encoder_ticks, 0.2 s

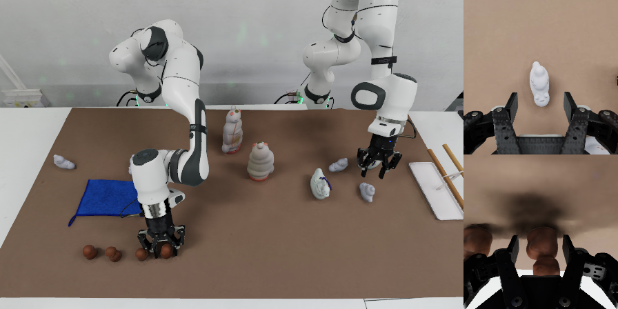R joints 53 56 -51 -88 64 148 153, 791 -231 15, 49 6 -87, -11 99 1, 58. L joints 5 -6 -8 -148 -39 170 46, 544 484 85, 49 -7 -87, -11 -99 2, 60. Camera 1036 -40 875, -59 2 -80, 1 100 2
2655,2687,1464,1052,2777,3727,3790,58,2109,1977,1956,367,1608,3978,2566,60

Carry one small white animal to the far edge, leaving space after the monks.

2686,2666,1427,1032,2773,3708,3792,58,2086,2096,1951,428,1498,4045,2669,60
